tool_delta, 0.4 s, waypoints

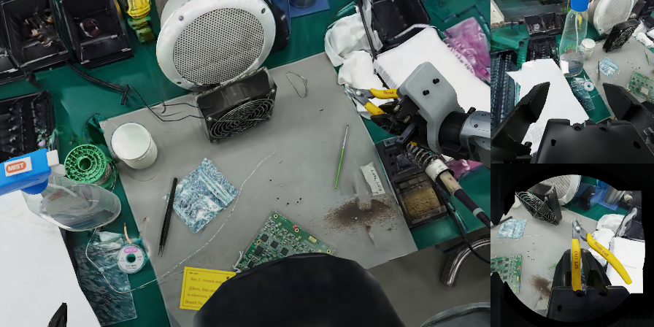R 197 578 232, -56 68 48, 68 5 73, 14. L -257 529 -33, 6 57 82, 100 -4 -5, 82. Camera 714, 0 96 26, 100 0 0

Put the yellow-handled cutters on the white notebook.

R428619485453499543486 L500500500
